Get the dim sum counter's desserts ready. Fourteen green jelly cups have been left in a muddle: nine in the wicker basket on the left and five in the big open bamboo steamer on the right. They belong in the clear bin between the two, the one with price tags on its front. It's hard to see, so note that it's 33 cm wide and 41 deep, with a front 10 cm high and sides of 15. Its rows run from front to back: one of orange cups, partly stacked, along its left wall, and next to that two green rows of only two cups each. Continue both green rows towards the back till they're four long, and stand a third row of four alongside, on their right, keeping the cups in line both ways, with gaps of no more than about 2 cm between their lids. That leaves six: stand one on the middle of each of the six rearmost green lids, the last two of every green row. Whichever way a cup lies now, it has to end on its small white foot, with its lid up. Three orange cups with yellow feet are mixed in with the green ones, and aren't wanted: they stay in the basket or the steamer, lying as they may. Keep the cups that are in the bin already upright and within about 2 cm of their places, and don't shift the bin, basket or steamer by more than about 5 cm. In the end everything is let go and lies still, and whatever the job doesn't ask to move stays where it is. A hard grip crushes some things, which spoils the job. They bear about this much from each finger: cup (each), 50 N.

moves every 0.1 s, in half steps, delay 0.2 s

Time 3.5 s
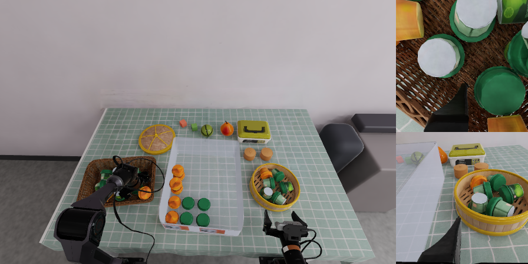C551 R571702308505535594600502494100 L418722343487598517570497572078

L500506500502498497495
L500506500504498498490
L502506501502498497490
L502502501501498498490
L502500501501500498490
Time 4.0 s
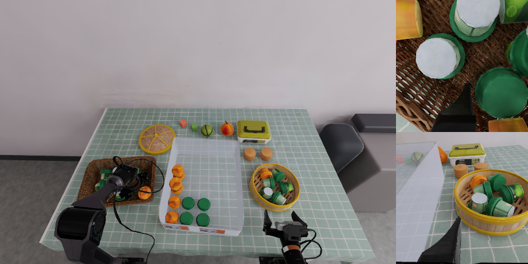C551 R571702308505535594600502494100 L418723343487598517569496572068

L500500500500500500490
L500500500500500500490
L502500501500500500495
L502500501500500500495
L500500500500500500495
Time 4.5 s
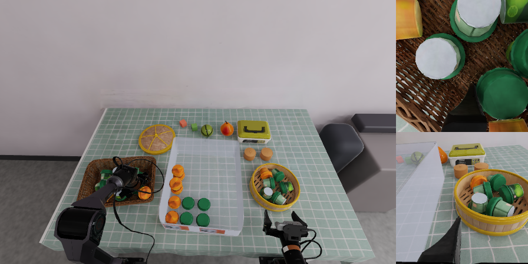C551 R571702308505535594600502494100 L418723343488598518569496572059

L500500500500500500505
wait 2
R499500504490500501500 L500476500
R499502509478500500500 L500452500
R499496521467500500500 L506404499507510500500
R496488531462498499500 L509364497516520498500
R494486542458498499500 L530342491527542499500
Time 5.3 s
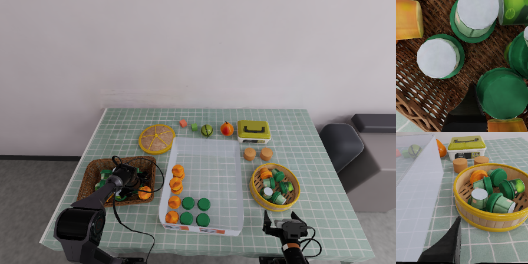C551 R571704308505542590600501494100 L418720344488598518569495573059

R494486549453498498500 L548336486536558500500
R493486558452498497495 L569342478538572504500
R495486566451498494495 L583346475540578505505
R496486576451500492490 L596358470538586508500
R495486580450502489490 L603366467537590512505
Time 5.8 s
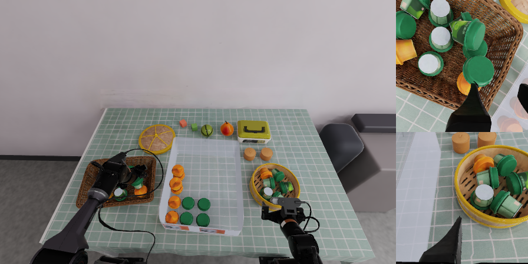C551 R570701317504569572600500495097 L426690343499591541588481544053

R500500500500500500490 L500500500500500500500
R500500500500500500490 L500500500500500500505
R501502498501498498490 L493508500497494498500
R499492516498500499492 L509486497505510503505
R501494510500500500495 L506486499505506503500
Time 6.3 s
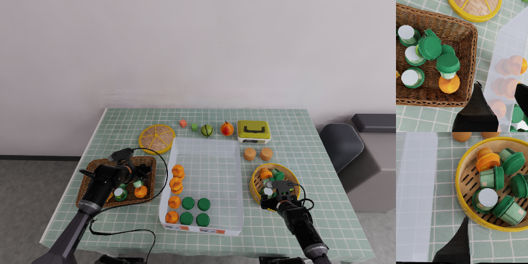C551 R569701323505581559600497496079 L435678341510586550596479517046

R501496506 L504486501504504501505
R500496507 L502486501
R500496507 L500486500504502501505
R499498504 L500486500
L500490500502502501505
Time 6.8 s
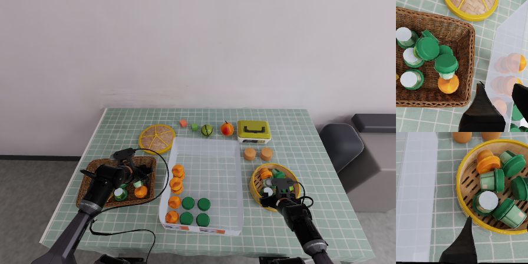C551 R569700324505581559600497496072 L436678340511586550597480514039

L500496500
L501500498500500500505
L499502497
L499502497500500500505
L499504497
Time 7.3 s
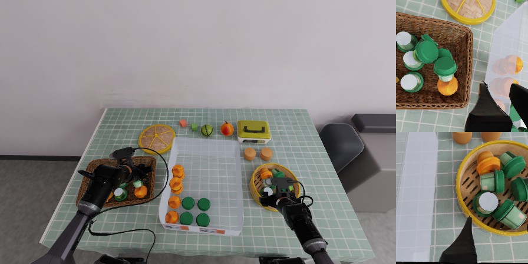C551 R569700325505581559600497496072 L436676341511585552597479513032

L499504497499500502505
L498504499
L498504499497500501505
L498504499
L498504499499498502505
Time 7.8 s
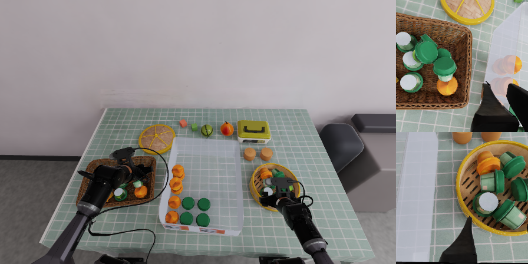C551 R569700325505581559600497496072 L437676341512585552597479513025

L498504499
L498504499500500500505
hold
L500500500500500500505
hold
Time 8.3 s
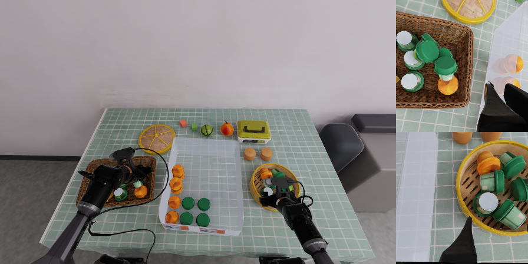C551 R569700325505581559600497496072 L436677340511585551597480513018

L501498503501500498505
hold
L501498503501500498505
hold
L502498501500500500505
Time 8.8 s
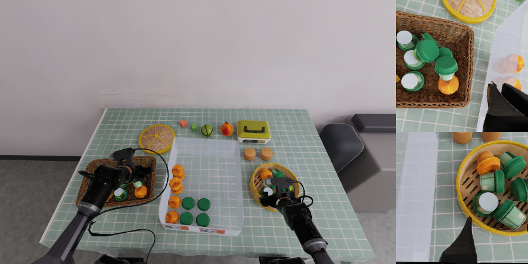C551 R569700325505581559600497496072 L436677340511585551597480513011

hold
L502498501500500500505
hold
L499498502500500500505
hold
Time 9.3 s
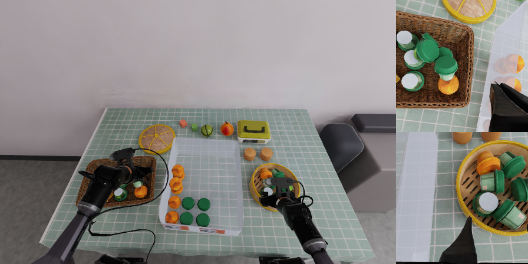C551 R569700325505581559600497496072 L436677340511585551597480513004

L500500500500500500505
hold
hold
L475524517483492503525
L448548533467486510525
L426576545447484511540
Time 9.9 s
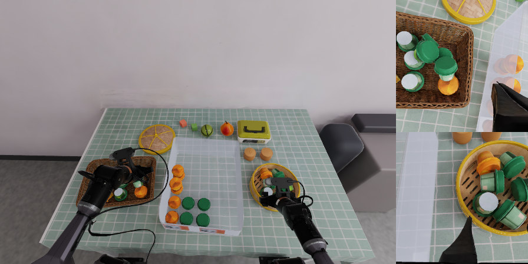C551 R569700325505581559600497496072 L436676341510585551597480514005

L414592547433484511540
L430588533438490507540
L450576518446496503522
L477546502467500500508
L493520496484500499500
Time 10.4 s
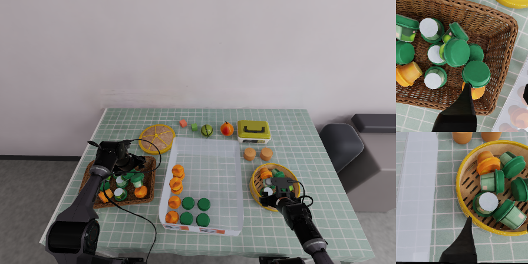C551 R569700325505581559600497496072 L421691351500598519595494529072

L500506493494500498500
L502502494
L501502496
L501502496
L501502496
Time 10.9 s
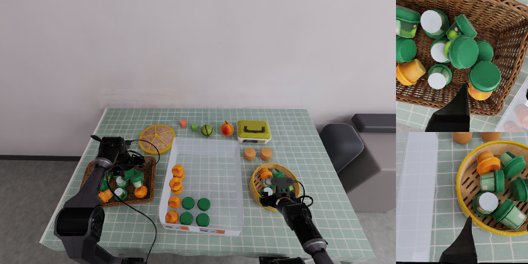C551 R569700325505581559600497496072 L420695351501600510595496530076

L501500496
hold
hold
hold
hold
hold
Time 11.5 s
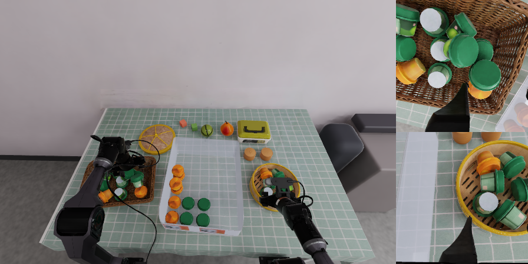C551 R569700325505581559600497496072 L420695351501600509595496529076

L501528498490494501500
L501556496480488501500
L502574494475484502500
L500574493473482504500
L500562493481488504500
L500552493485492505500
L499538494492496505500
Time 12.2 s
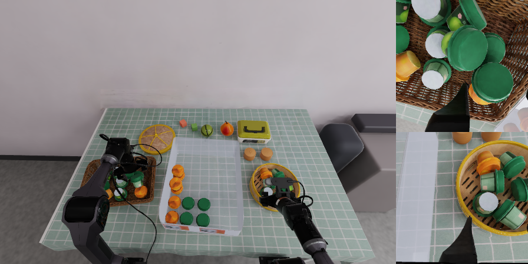C551 R569700325505581559600497496072 L420706350501600496593501537076

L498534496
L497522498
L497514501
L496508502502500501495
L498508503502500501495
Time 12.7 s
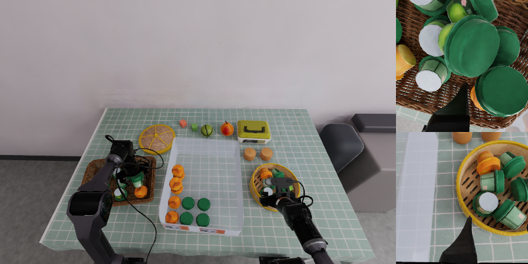C551 R569700325505581559600497496072 L420712348500599489592504539076

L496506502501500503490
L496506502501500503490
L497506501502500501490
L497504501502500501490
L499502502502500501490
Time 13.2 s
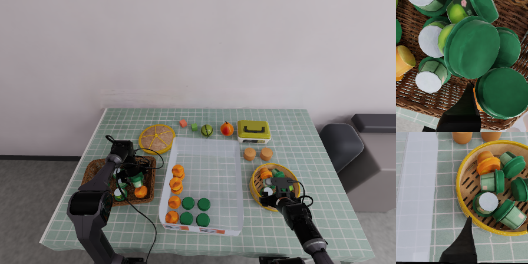C551 R569700325505581559600497496072 L420713349500599489592504539063

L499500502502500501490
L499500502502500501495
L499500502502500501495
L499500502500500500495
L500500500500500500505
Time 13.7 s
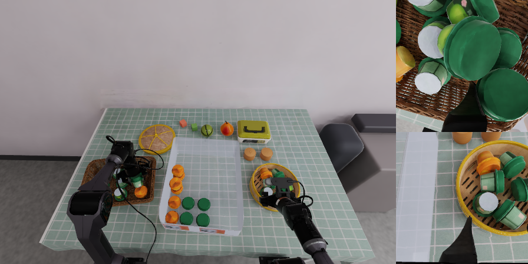C551 R569700325505581559600497496072 L420714349500599490592504539058

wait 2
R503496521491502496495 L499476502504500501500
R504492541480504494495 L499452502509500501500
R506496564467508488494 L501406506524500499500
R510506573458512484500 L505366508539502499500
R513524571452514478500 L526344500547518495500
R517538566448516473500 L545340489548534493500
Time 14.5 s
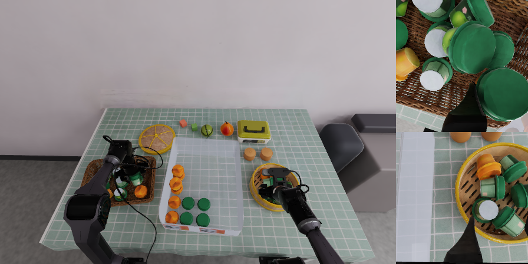C551 R569700332509588547600493495066 L420707350499600498592501539058

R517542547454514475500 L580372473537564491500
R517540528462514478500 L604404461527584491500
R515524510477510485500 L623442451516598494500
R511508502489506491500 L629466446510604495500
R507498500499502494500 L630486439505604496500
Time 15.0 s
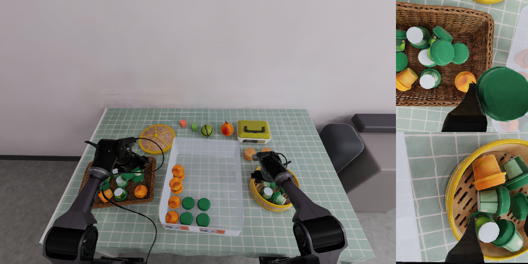C551 R570708344525596516597476492065 L431681348508597525599491504058

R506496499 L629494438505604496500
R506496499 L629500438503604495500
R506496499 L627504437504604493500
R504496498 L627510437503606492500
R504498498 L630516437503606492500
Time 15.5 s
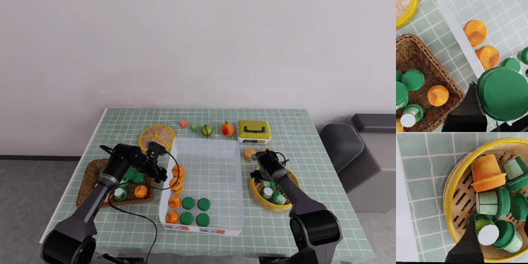C551 R571708344527595513596474491065 L456680338525595517578491437058

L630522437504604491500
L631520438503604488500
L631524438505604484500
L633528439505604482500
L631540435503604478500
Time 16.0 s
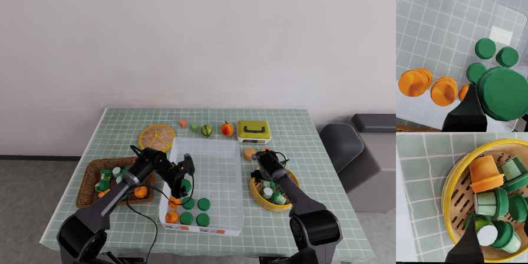C551 R571708345528595514596473491065 L481686326534594497516491402058

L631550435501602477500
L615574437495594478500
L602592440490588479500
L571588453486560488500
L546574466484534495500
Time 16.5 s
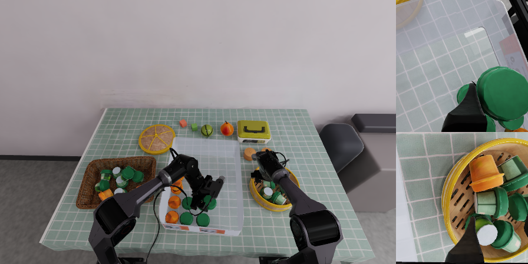C551 R571708344528595514596473491065 L505700314533590471448492415058

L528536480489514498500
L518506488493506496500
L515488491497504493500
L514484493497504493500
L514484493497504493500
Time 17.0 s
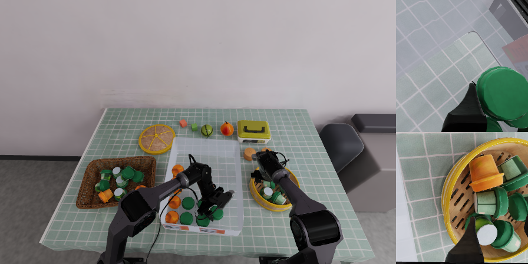C551 R571708344528595514596473491065 L511715310526588460433486427058

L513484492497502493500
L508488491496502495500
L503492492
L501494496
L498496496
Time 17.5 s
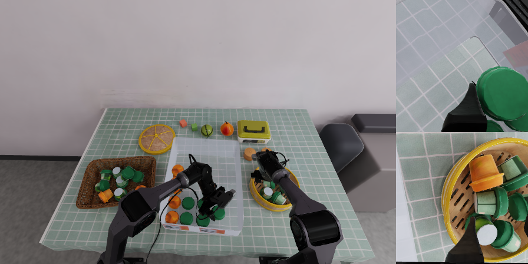C551 R571708344528595514596473491065 L512713310529587459432488427058

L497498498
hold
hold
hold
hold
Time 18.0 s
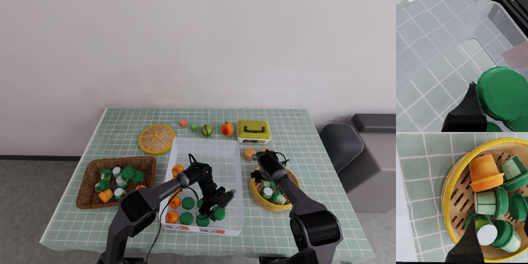C551 R571708344528595514596473491065 L512713309529586458432488428058

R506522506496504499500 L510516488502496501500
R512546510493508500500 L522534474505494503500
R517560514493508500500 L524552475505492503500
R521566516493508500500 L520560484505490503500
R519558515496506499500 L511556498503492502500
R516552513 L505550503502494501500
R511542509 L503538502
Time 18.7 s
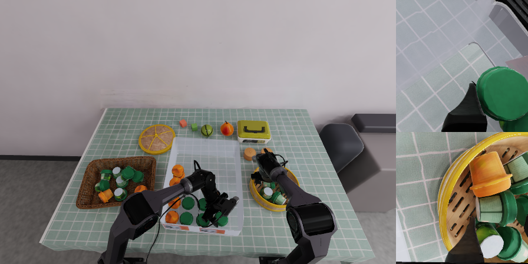C551 R574716345529595508595472489065 L515719305528587461433489427058

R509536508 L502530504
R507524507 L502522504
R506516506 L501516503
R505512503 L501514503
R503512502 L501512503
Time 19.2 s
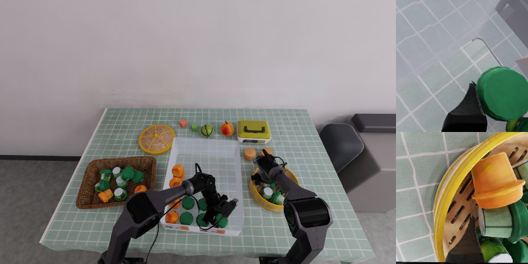C551 R575721346529595507595472488065 L516723305529587461434489426058

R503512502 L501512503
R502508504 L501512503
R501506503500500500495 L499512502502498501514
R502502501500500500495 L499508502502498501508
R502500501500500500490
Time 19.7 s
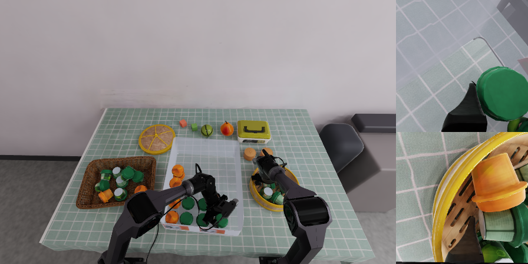C551 R576723346529595507595472488064 L516724305529588462434489425060

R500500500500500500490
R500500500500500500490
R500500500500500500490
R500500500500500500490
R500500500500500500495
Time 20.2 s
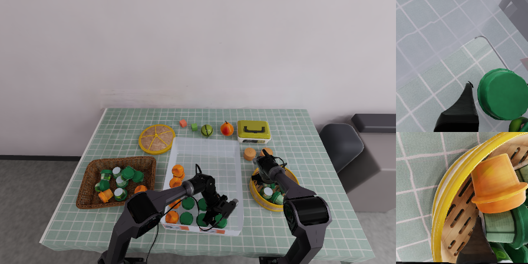C551 R576723346529595507595472487050 L516725305529588462435489425067

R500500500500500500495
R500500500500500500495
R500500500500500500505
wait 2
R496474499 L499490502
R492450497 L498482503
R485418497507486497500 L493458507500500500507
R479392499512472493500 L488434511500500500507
